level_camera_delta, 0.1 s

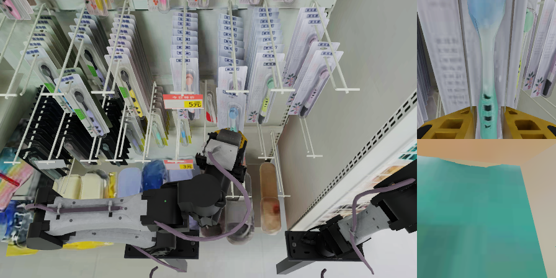R 594 582 412, 2 56 83, 100 2 -4, 94. L 42 545 318, 33 -2 94, 94 -3 -33, 18. Camera 1371, -2 87 49, 100 2 0

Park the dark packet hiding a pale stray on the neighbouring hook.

R500500500500500500501 L504507471502511504482
